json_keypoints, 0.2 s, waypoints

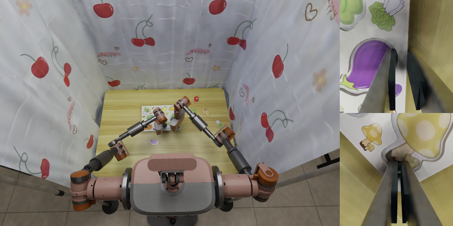R 494 -53 20, -3 -4 -100, 82 -58 0, 3. L 478 85 17, 0 1 -100, -100 -3 0, 11. Camera -122 6 1382, 48 0 -88, -2 -100 -1
{"right": {"points": [497.1, -49.1, 139.4, 484.5, -46.9, 19.5, 503.0, -59.9, 19.5]}, "left": {"points": [478.5, 84.5, 136.7, 463.1, 84.8, 16.7, 493.9, 85.7, 16.7]}}

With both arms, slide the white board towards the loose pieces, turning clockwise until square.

{"right": {"points": [497.1, -49.5, 139.3, 484.8, -47.4, 19.5, 502.5, -60.0, 19.4]}, "left": {"points": [478.6, 83.3, 136.6, 468.5, 84.0, 16.6, 488.8, 84.3, 16.6]}}
